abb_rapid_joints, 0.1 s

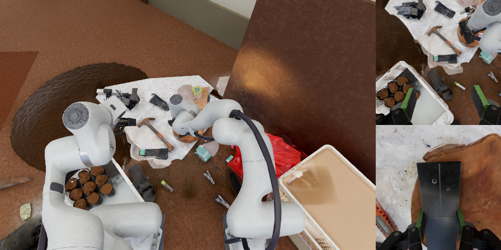R joints 3 71 30 -77 -53 141 37, 658 80 74, 15 0 -99, 33 -94 5, 51. L joints 4 -62 6 -159 0 126 10, 353 286 590, 48 -2 -88, -2 -100 1, 88. Camera -130 7 1369, 52 1 -86, -1 -100 -2
T_ROB_R: MoveAbsJ [3.1,70.5,29.7,-77.2,-53.3,141.5,36.8], vmax, fine, tool0;
T_ROB_R: g_MoveTo 50.8;
T_ROB_L: MoveAbsJ [4.5,-61.7,5.7,-159.4,-0.2,125.6,10.0], vmax, fine, tool0;
T_ROB_L: g_MoveTo 87.6;

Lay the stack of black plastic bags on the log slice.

T_ROB_R: MoveAbsJ [3.1,72.8,30.7,-74.1,-52.0,139.6,33.4], vmax, fine, tool0;
T_ROB_R: g_MoveTo 9.0;
